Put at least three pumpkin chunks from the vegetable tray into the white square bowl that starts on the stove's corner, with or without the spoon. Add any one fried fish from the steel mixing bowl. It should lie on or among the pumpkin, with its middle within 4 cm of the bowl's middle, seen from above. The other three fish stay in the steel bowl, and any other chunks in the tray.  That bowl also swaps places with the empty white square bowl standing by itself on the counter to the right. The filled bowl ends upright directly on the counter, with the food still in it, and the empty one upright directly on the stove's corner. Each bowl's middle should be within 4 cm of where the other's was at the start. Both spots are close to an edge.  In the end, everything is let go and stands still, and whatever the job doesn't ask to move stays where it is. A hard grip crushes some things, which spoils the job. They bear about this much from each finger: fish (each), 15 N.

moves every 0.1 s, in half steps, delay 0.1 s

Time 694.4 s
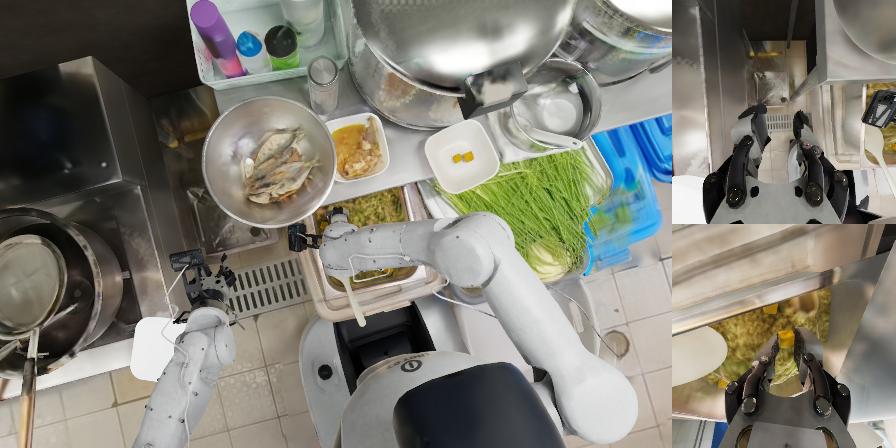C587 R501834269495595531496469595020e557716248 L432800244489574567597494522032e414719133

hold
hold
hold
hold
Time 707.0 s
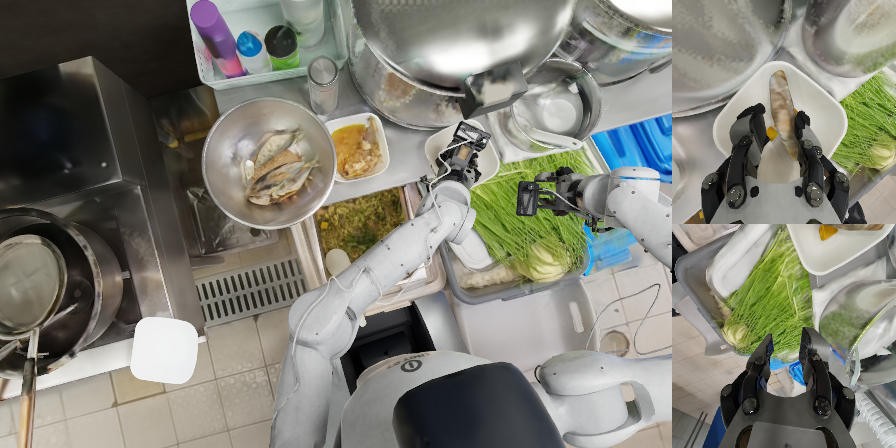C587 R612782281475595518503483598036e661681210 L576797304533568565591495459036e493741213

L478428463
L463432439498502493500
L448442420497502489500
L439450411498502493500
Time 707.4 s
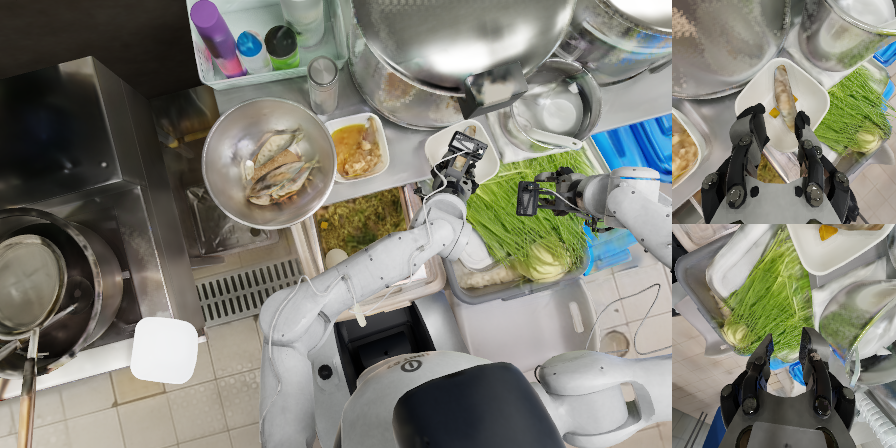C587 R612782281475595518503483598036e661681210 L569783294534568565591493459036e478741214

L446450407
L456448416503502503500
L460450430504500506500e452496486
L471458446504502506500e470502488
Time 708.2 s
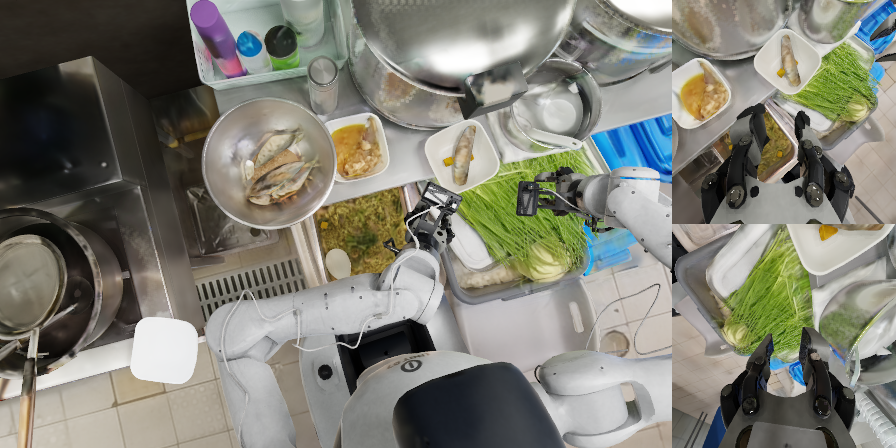C587 R612782281475595518503483598036e661681210 L554769270534568565591495458036e457741209

hold
hold
hold
hold
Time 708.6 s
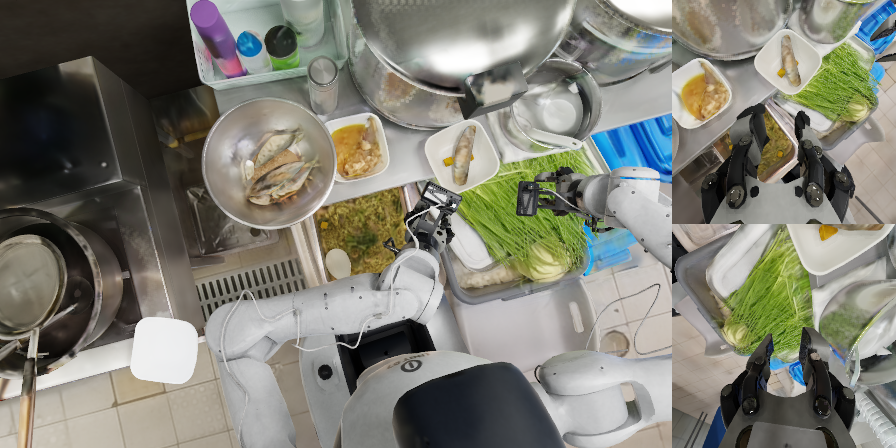C587 R612782281475595518503483598036e661681210 L554769270534568565591495458036e457741209

hold
hold
hold
hold
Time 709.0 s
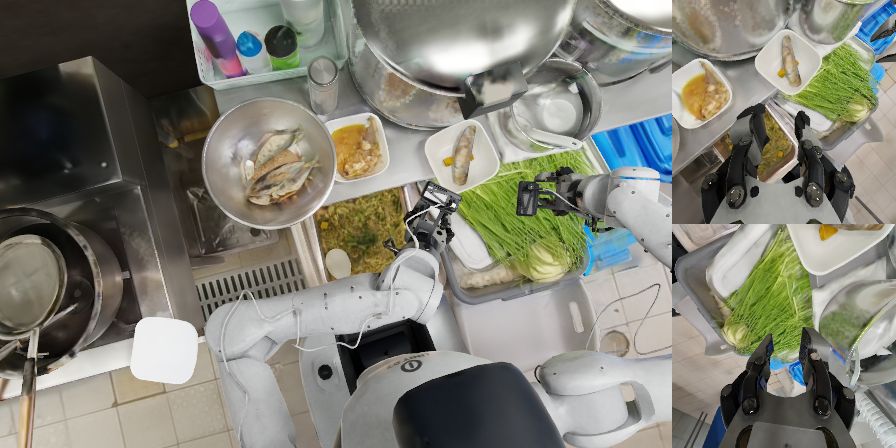C587 R612782281475595518503483598036e661681210 L554769270534568565591495458036e457740209

hold
hold
hold
hold
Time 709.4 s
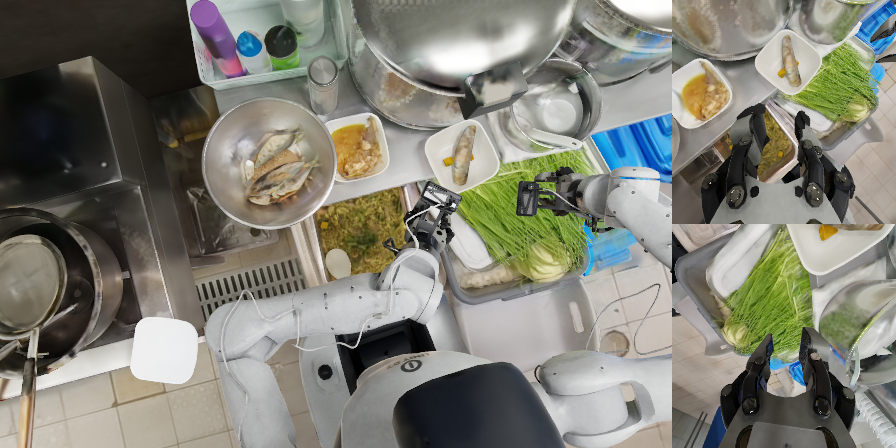C587 R612782281475595518503483598036e661681210 L554769270534568565591495458036e457740209

done
